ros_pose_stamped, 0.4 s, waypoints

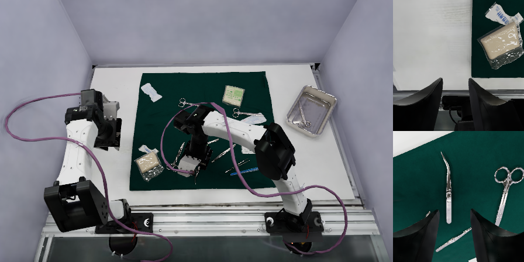R 213 42 69, -36 15 -92, 34 94 2, 44. L 238 346 153, 28 1 -96, 1 -100 -1, 38. Camera -161 42 963, 49 0 -87, -1 -100 0
right_pose: {position: {x: 0.2131, y: 0.0419, z: 0.0686}, orientation: {x: -0.165, y: -0.966, z: -0.044, w: 0.196}}
right_gripper: {position: 0.0444}
left_pose: {position: {x: 0.2378, y: 0.3461, z: 0.1530}, orientation: {x: -0.990, y: -0.003, z: -0.139, w: 0.003}}
left_gripper: {position: 0.0377}

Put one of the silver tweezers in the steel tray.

right_pose: {position: {x: 0.2104, y: 0.0349, z: 0.0634}, orientation: {x: -0.171, y: -0.964, z: -0.025, w: 0.203}}
right_gripper: {position: 0.0453}
left_pose: {position: {x: 0.2421, y: 0.3473, z: 0.1527}, orientation: {x: -0.990, y: 0.001, z: -0.142, w: 0.002}}
left_gripper: {position: 0.0383}
